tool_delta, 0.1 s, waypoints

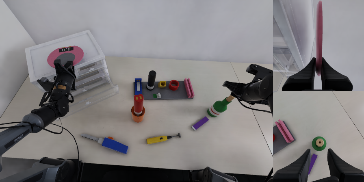R 425 472 277, 27 87 41, 84 0 -55, 31. L -288 434 405, -7 7 100, -1 -100 7, 8. Camera 709, 1 85 53, 100 -1 0

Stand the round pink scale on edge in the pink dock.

R500501499499501500501 L502513498496501498492
